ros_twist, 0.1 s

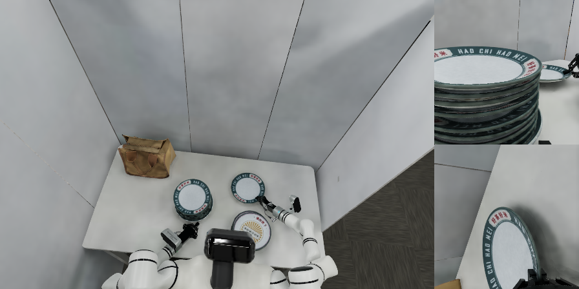R 453 -175 35, 62 58 -53, -38 -37 -85, 7. L 287 135 36, 76 -55 -34, -58 -81 0, 0. Camera -94 24 1387, 54 3 -84, 8 -100 2

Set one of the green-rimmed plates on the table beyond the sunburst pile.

right_twist: {linear: {x: -0.001, y: 0.005, z: -0.004}, angular: {x: 0.00, y: 0.00, z: 0.00}}
right_gripper: {position: 0.000}
left_twist: {linear: {x: 0.000, y: 0.000, z: 0.000}, angular: {x: 0.00, y: 0.00, z: 0.00}}
left_gripper: {position: 0.000}
